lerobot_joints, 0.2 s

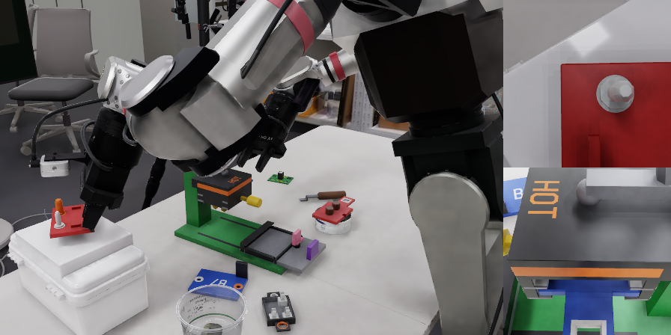R joints -52 -42 54 -63 57 -53 -12, 351 -54 143, -7 81 -58, 100 9 0, 40. L joints -28 51 -21 -104 24 89 2, 365 374 183, 24 34 -91, 82 -57 0, 24. Camera -308 795 590, 56 -73 -39, -79 -61 0
{"right_j1.pos": -52.3, "right_j2.pos": -42.3, "right_j3.pos": 54.2, "right_j4.pos": -62.7, "right_j5.pos": 57.2, "right_j6.pos": -52.7, "right_j7.pos": -12.3, "right_grip.pos": 47, "left_j1.pos": -28.1, "left_j2.pos": 50.7, "left_j3.pos": -20.6, "left_j4.pos": -104.5, "left_j5.pos": 23.8, "left_j6.pos": 88.6, "left_j7.pos": 1.9, "left_grip.pos": 28}

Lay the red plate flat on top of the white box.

{"right_j1.pos": -52.3, "right_j2.pos": -42.3, "right_j3.pos": 54.2, "right_j4.pos": -62.7, "right_j5.pos": 57.2, "right_j6.pos": -52.7, "right_j7.pos": -12.3, "right_grip.pos": 47, "left_j1.pos": -28.1, "left_j2.pos": 50.6, "left_j3.pos": -20.4, "left_j4.pos": -103.9, "left_j5.pos": 23.8, "left_j6.pos": 88.4, "left_j7.pos": 2.6, "left_grip.pos": 13}
